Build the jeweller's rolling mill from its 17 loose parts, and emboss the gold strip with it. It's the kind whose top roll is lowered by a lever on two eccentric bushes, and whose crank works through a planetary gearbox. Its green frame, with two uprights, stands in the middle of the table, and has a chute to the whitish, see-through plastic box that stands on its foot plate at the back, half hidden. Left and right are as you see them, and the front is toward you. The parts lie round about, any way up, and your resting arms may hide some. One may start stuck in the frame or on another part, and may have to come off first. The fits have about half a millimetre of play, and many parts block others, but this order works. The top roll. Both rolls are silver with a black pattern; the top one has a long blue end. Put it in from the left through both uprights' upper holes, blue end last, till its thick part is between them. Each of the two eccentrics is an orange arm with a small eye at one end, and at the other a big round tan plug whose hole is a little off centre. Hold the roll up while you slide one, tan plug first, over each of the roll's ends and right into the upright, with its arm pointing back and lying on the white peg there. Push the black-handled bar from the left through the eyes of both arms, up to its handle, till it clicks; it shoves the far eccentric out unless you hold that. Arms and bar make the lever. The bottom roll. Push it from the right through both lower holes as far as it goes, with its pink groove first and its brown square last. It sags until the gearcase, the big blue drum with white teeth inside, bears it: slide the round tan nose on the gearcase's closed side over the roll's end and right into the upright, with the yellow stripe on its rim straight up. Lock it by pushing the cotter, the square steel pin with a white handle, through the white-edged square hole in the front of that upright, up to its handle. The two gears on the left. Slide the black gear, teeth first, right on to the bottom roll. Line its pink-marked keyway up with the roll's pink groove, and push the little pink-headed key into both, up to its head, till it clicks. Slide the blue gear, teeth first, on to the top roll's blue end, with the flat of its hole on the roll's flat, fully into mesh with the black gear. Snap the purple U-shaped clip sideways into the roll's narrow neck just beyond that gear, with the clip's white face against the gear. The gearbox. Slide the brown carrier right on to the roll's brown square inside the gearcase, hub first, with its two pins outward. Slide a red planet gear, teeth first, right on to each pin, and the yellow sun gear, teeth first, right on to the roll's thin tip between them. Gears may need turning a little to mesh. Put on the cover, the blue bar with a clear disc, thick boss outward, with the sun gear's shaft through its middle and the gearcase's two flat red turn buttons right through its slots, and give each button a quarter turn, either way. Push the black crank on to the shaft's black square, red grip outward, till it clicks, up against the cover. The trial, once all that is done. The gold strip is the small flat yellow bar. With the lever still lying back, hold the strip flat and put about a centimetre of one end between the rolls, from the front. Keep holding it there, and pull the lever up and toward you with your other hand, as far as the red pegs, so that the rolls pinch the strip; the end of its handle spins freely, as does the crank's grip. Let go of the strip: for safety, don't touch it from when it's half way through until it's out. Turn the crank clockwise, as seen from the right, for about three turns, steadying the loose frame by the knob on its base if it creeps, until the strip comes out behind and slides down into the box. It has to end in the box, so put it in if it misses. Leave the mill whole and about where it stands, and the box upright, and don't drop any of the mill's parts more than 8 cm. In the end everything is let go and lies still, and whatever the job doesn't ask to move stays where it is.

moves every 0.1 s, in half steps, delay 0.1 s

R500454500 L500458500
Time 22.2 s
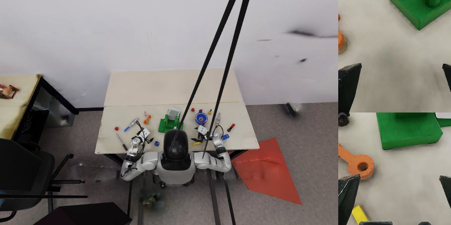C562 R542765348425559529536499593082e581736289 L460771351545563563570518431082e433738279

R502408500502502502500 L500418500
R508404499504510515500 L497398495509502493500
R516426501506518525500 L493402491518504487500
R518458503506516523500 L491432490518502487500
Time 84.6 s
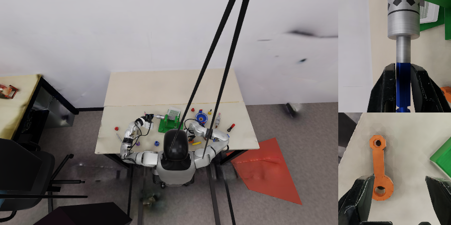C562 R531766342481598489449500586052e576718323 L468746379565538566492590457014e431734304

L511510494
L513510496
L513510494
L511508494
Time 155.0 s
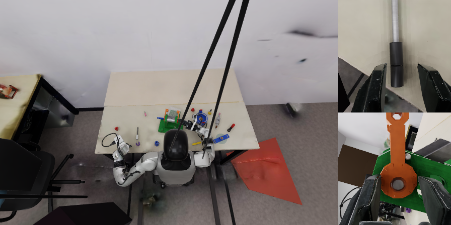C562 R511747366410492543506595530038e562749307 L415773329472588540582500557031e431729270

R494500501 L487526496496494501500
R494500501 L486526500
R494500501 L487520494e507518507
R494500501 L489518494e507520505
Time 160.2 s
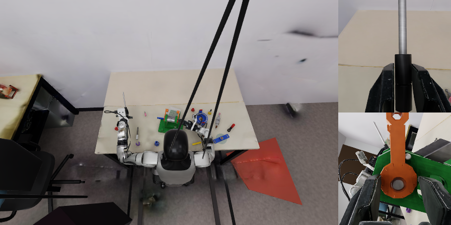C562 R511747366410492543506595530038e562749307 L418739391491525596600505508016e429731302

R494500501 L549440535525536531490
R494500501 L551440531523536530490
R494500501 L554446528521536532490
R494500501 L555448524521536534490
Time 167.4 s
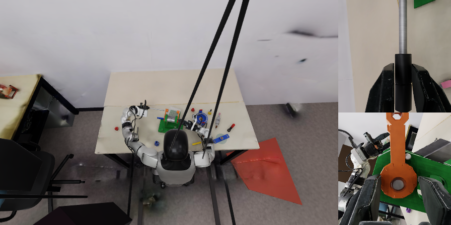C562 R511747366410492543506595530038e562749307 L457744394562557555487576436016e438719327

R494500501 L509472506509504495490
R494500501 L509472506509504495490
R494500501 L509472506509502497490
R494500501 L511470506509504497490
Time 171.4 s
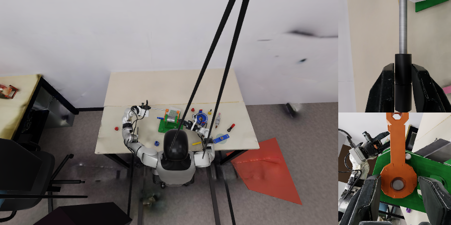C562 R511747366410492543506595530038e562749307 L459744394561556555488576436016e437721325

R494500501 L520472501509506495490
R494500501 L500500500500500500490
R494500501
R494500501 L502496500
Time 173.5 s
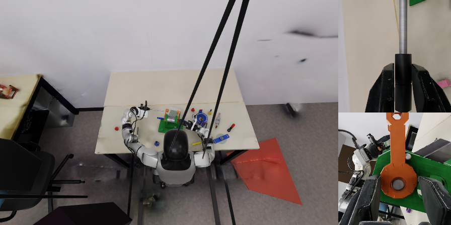C562 R511747366410492543506595530038e562749307 L457747393560558555488574434016e437721325

R494500501 L509476506507504497490
R494500501 L509476506506502499490
R494500501 L510476504506504499490
R494500501 L511474504508504499490
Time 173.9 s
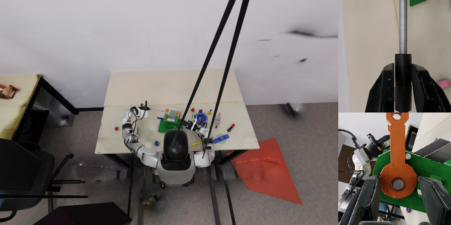C562 R511747366410492543506595530038e562749307 L458747393560559555488574434016e437721325

R494500501 L505476505507502497490
R494500501 L505476505507502497490
R494500501 L505476505507502497490
R494500501 L507476505507504497490
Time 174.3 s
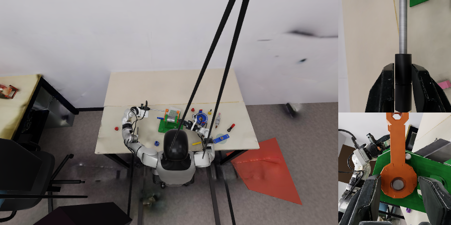C562 R511747366410492543506595530038e562749307 L457747393560559555488574434016e437721325

R494500501 L505476505507504497490
R494500501 L505476505507504497490
R494500501 L510476504509504497490
R494500501 L511474506509504497490
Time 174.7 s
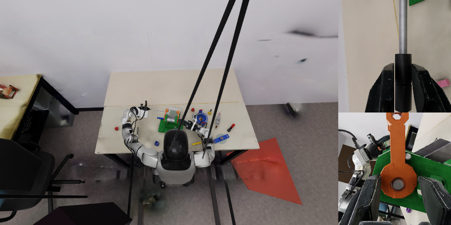C562 R511747366410492543506595530038e562749307 L457747393560559555488574434016e437721325

R494500501 L511474506509504497490
R494500501 L507474505506502499490
R494500501 L507474505506502499490
R494500501 L509474506506504499490
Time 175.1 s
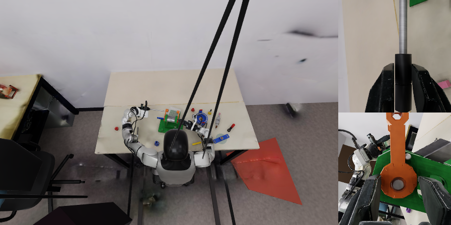C562 R511747366410492543506595530038e562749307 L458747393560558555488574434016e437721325

R494500501 L506476503507504497490
R494500501 L505476505507502497490
R494500501 L507474505509504497490
R494500501 L507474505509504497490
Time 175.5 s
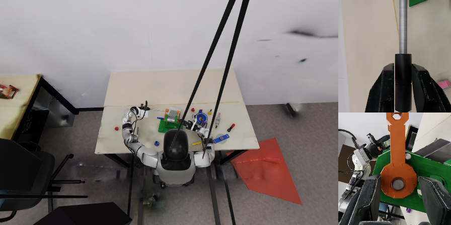C562 R511747366410492543506595530038e562749307 L457747393560559555488574434016e437721325

R494500501 L508476503509504497490
R494500501 L509474506507502497490
R494500501 L511470506509504497490
R494500501 L509464508513504498490
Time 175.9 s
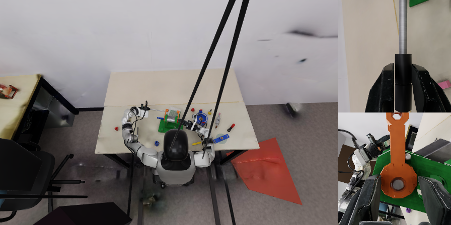C562 R511747366410492543506595530038e562749307 L457747393560559555488574434016e437721325

R494500501 L509464508513504498490
R494500501 L509460508513504498490
R494500501 L509458508514504498490
R494500501 L507460507513504498490
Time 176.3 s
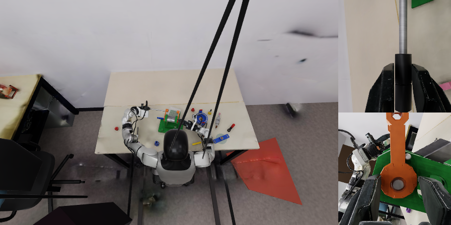C562 R511747366410492543506595530038e562749307 L458746394560557555488575435016e437721325

R494500501 L507464507511504498490
R494500501 L505470505509504497490
R494500501 L507472505509504497490
R494500501 L507472505509504497490
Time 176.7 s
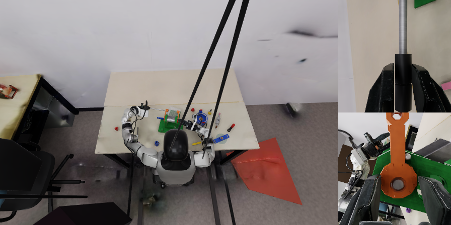C562 R511747366410492543506595530038e562749307 L458744394561557556487576437016e437720325

R494500501 L507472505509504497490
R494500501 L509472506509504497490
R494500501 L509472506509504497490
R494500501 L509472506509502497490
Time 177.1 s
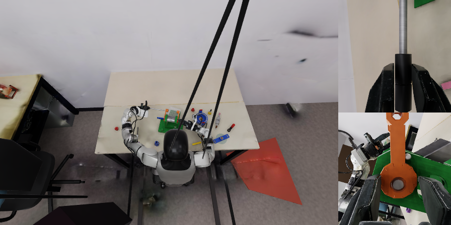C562 R511747366410492543506595530038e562749307 L458744394561556556487577437016e437720325

R494500501 L509472506509502497490
R494500501 L509472506509504497490
R494500501 L505472505507502497490
R494500501 L505474505506502499490
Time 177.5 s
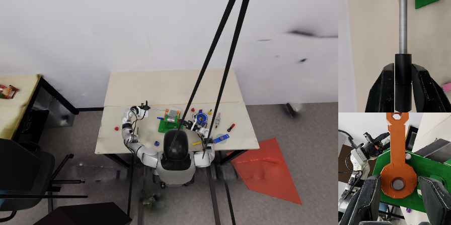C562 R511747366410492543506595530038e562749307 L458744394561556556487577437016e437721325

R494500501 L507472505509504497490
R494500501 L507472505509504497490
R494500501 L505474505509504497490
R494500501 L509472506507504497490
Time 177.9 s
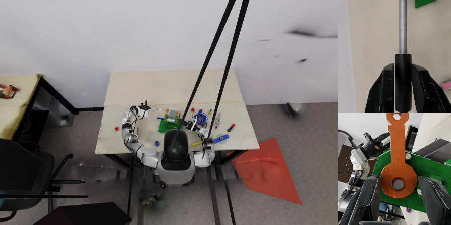C562 R511747366410492543506595530038e562749307 L458744394561556556487577437016e437720325

R494500501 L509472506507504497490
R494500501 L510474504507504497490
R494500501 L510474504509504497490
R494500501 L511474504509504497490
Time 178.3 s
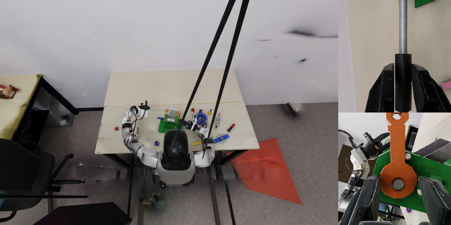C562 R511747366410492543506595530038e562749307 L458744394561556556487576437016e437720325

R494500501 L511474506509504497490
R494500501 L507474505507502497490
R494500501 L505476505507502497490
R494500501 L507474505507502497490
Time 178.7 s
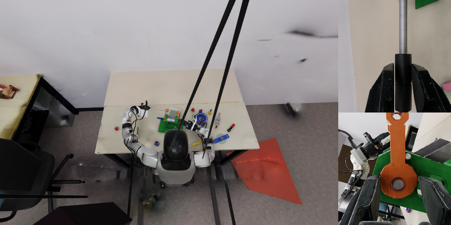C562 R511747366410492543506595530038e562749307 L458744394561556556487577437016e437720325

R494500501 L508474503509504497490
R494500501 L508474503509504497490
R494500501 L508474503508504499490
R494500501 L507474505507502497490
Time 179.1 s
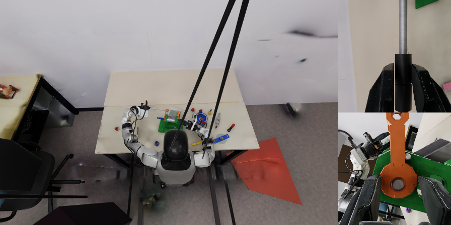C562 R511747366410492543506595530038e562749307 L458744394561556556487577437016e437720325

R494500501 L505474505507502497490
R494500501 L505474505507502497490
R494500501 L506474503509502497490
R494500501 L506472503509502497490
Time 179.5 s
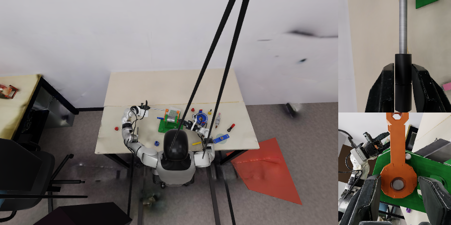C562 R511747366410492543506595530038e562749307 L458744394561556556487577437016e437720325

R494500501 L507472505509504497490
R494500501 L507470505509504497490
R494500501 L505472505509502497490
R494500501 L508474503507504497490
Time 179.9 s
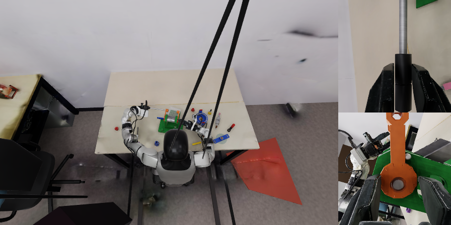C562 R511747366410492543506595530038e562749307 L458744394561556556487577437016e437720325

R494500501 L507474505507502497490
R494500501 L505474505507502497490
R494500501 L507472505509504497490
R494500501 L508472503509504497490
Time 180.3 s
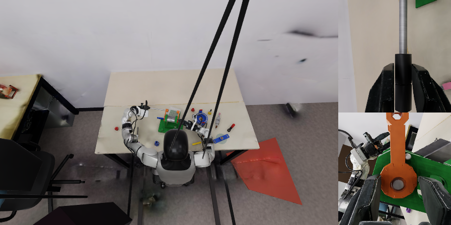C562 R511747366410492543506595530038e562749307 L458744394560556556487577437016e437720325

R494500501 L508472503509504497490
R494500501 L509472506509504497490
R494500501 L507474505507502497490
R494500501 L507474505507502497490
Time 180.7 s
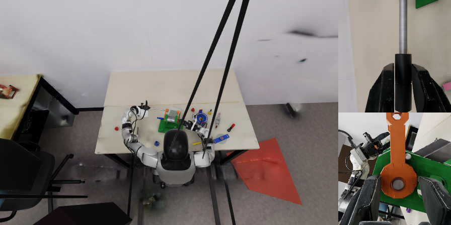C562 R511747366410492543506595530038e562749307 L458744394561556556487577437016e437720325

R494500501 L507474505507502497490
R494500501 L508474503509504497490
R494500501 L508474503509504497490
R494500501 L508474503509504497490
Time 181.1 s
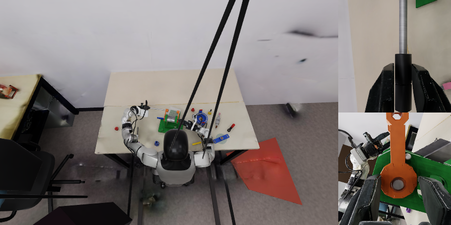C562 R511747366410492543506595530038e562749307 L458744394560556557487577437016e437720325

R494500501 L508474503507504497490
R494500501 L508474503507504497490
R494500501 L508474503507502497490
R494500501 L509472506509502497490
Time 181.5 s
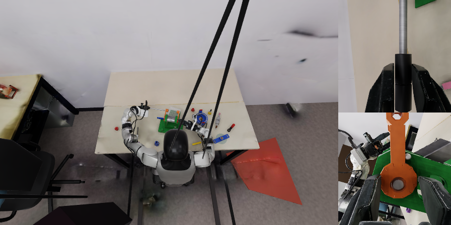C562 R511747366410492543506595530038e562749307 L458744394560556556487577437016e437720325

R494500501 L509472506509504497490
R494500501 L505474505509502497490
R494500501 L505474505507502497490
R494500501 L510470504509504497490
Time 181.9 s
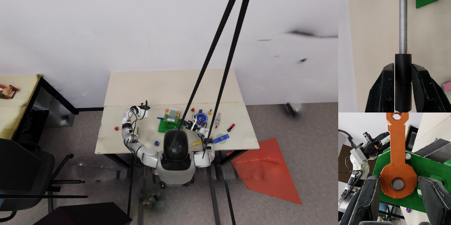C562 R511747366410492543506595530038e562749307 L458744394561556557487577437016e437720325

R494500501 L510466504509504497490
R494500501 L510466504509504497490
R494500501 L507468505509504497490
R494500501 L507470505509502497490
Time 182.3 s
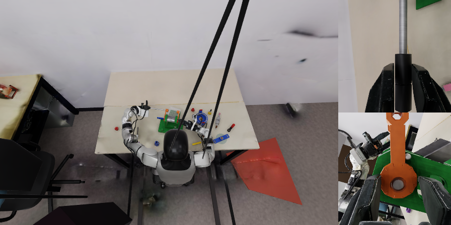C562 R511747366410492543506595530038e562749307 L459743394561556556487577437016e437720325

R494500501 L510470504509502497490
R494500501 L513470504509504497490
R494500501 L511470504509504497490
R494500501 L510472504507502497490
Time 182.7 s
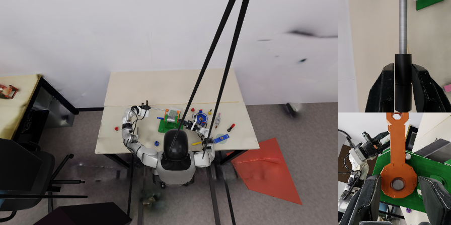C562 R511747366410492543506595530038e562749307 L459743394561556556487577438016e436720325

R494500501 L511472504507502495490
R494500501 L512472502509504495490
R494500501 L512472502509504495490
R494500501 L514470502509504497490
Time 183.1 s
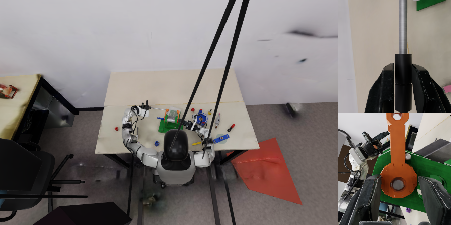C562 R511747366410492543506595530038e562749307 L459743394560556557487577437016e436721324

R494500501 L516470501509504497490
R494500501 L520472501509504495490
R494500501 L522472502509506495490
R494500501 L500500500500500500490
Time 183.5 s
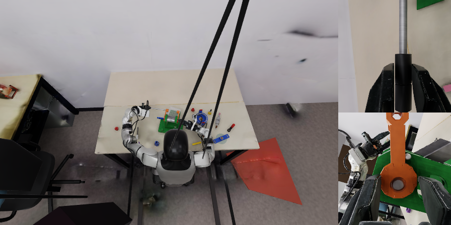C562 R511747366410492543506595530038e562749307 L459743394559556558488577437016e435721323

R494500501
R494500501 L502496500
R494500501 L506486503
R494500501 L508482503
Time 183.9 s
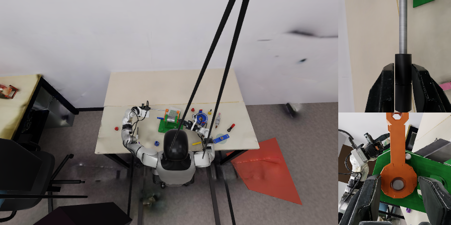C562 R511747366410492543506595530038e562749307 L459745393558558557488576436016e435721323

R494500501 L508482503
R494500501 L501482504
R494500501 L495482505
R494500501 L495482505
R494500501 L503478507506504499490
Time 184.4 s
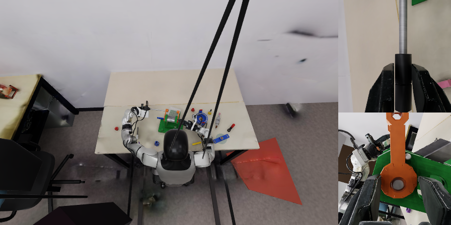C562 R511747366410492543506595530038e562749307 L457746393558558557488575435016e436721323

R494500501 L507478505506504499490
R494500501 L509476506506504499490
R494500501 L510476504507504497490
R494500501 L510476504507504497490
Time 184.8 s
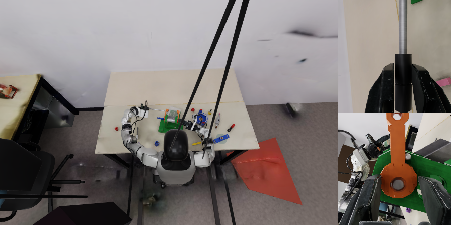C562 R511747366410492543506595530038e562749307 L457746393558559557488575435016e436721324

R494500501 L509476506507504497490
R494500501 L509476506507504497490
R494500501 L509476506507502497490
R494500501 L510476504507504497490
R494500501 L511476504508504499490
R494500501 L507476505508504499490
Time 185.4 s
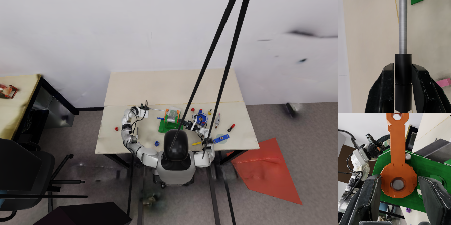C562 R511747366410492543506595530038e562749307 L457746394558559556488575435016e436721324

R494500501 L507476505507504497490
R494500501 L505476505506502499490
R494500501 L508476503506502499490
R494500501 L510474504507504497490
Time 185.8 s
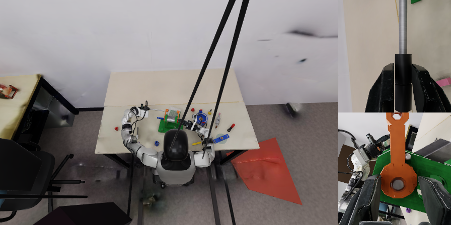C562 R511747366410492543506595530038e562749307 L457746394558559556488575435016e436721324

R494500501 L505476505507502497490
R494500501 L503476505507502497490
R494500501 L509474506509504497490
R494500501 L509474506509504497490
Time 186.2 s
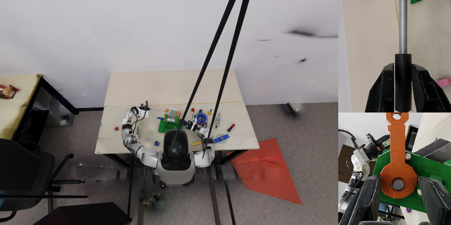C562 R511747366410492543506595530038e562749307 L457746393558559557488575434016e436721324

R494500501 L507474505509504497490
R494500501 L507476505507504497490
R494500501 L507476505507502497490
R494500501 L509474506507502497490
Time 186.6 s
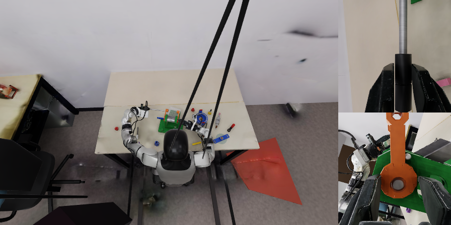C562 R511747366410492543506595530038e562749307 L457746393558559557488575435016e436721324

R494500501 L511474504506504499490
R494500501 L508474503506504499490
R494500501 L506476503506504499490
R494500501 L505476505509504497490
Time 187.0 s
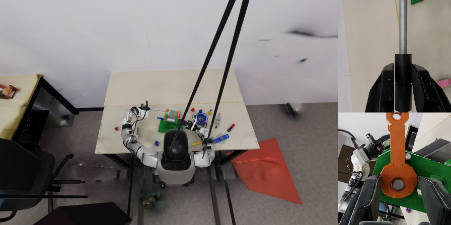C562 R511747366410492543506595530038e562749307 L457746393558559556488575434016e436721324

R494500501 L505474505509504497490
R494500501 L507474505509502497490
R494500501 L509474506507502497490
R494500501 L509474506507502497490
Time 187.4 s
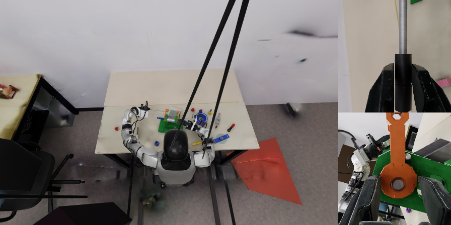C562 R511747366410492543506595530038e562749307 L457746393558559556488575435016e436721324

R494500501 L505474505507502497490
R494500501 L505474505507504497490
R494500501 L505474505506504499490
R494500501 L507468505509506495490
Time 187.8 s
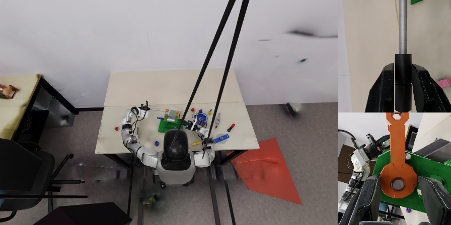C562 R511747366410492543506595530038e562749307 L457746393558559557488575435016e436721324

R494500501 L513464506512510492490
R494500501 L513460508512514490490
R494500501 L513458508512514488490
R494500501 L509466506510510491490
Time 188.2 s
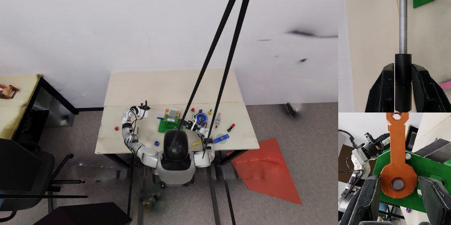C562 R511747366410492543506595530038e562749307 L458744394562556555487576437016e438720326

R494500501 L506474503507506495490
R494500501 L507474505507504497490
R494500501 L509472506509504495490
R494500501 L509472506509504497490
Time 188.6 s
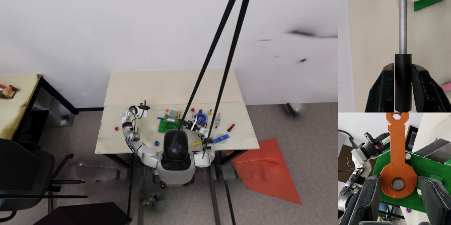C562 R511747366410492543506595530038e562749307 L457744394564555554488576437016e440719328

R494500501 L511472506509504497490
R494500501 L509472506509504497490
R494500501 L511472506509504497490
R494500501 L511472506509504497490
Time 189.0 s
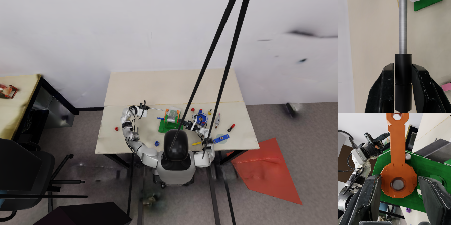C562 R511747366410492543506595530038e562749307 L457744394564555554487576437016e440719328

R494500501 L511472506509504497490
R494500501 L509472506509504497490
R494500501 L509472506509504497490
R494500501 L509472506509504497490
R494500501 L509474506509504497490
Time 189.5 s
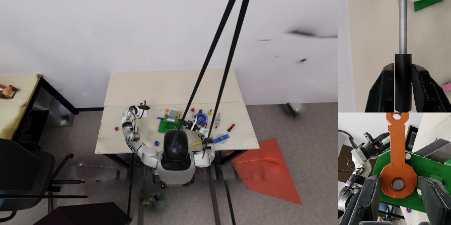C562 R511747366410492543506595530038e562749307 L457744394564555554487576437016e440719328

R494500501 L511472506509504497490
R494500501 L508480503505502497490
R494500501 L508482503505502497490
R494500501 L506484503
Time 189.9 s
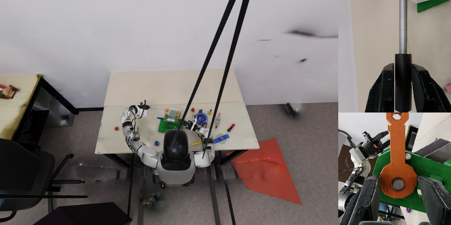C562 R511747366410492543506595530038e562749307 L458742395565554554488577438016e440718329

R494500501 L506486503
R494500501 L506486503
R494500501 L506484503
R494500501 L506484503
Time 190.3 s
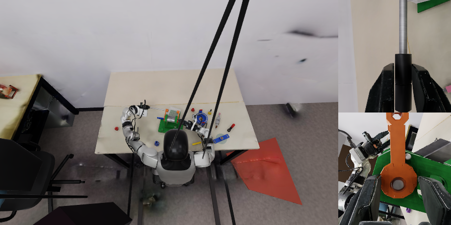C562 R511747366410492543506595530038e562749307 L458742394564554554488577438016e440718329

R494500501 L506486503
R494500501 L508484503
R494500501 L508484503
R494500501 L508484503
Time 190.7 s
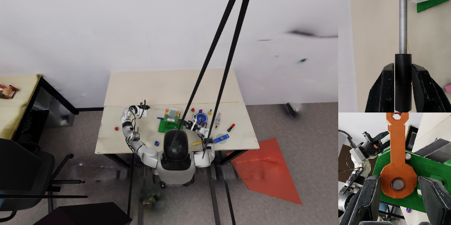C562 R511747366410492543506595530038e562749307 L458743394564554554488577438016e440718329

R494500501 L508482503506502499490
R494500501 L510482502506504499490
R494500501 L510484502504504499490
R494500501 L508486501
R494500501 L508484501
